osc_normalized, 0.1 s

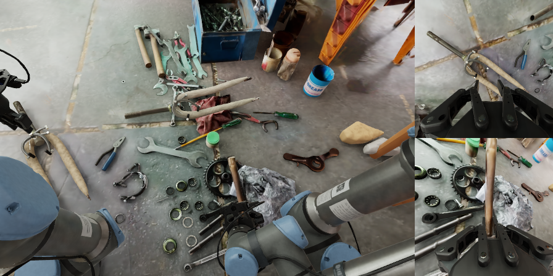R 174 -169 25, 54 -21 -81, 14 -93 34, 19. L 427 570 181, -1 0 -100, -26 -97 1, 48. Camera 12 -6 880, 47 -4 -88, -2 -100 4

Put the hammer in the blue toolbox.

[-0.003, 0.012, 0.027, 0.000, 0.000, 0.000, 1.00, 0.000, 0.000, 0.000, 0.000, 0.000, 0.000, -0.10]
